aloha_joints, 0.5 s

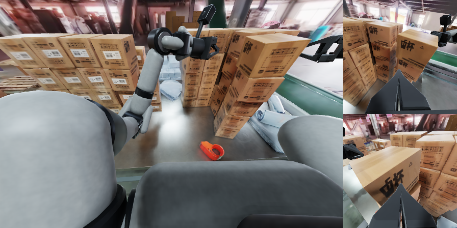R joints -3 58 65 -116 49 67 -71, 474 -405 568, 77 60 -24, 60 -80 -7, 0. L joints -36 3 -14 -125 54 69 -7, 519 -129 562, 38 -91 -18, -91 -40 14, 0. Torso joints 680. Base. Camera 62 62 655, 71 0 -70, -1 -100 -1
[-0.624, 0.052, -0.239, -2.178, 0.938, 1.210, -0.116, 0.00, -0.060, 1.011, 1.136, -2.027, 0.856, 1.163, -1.246, 0.00, 0.680, 0.000, 0.000, 0.000]

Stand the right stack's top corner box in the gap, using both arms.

[-0.670, -0.057, -0.362, -1.940, 0.868, 1.034, -0.260, 0.00, -0.151, 0.925, 1.093, -2.066, 0.859, 1.293, -1.052, 0.01, 0.680, 0.000, 0.000, 0.000]
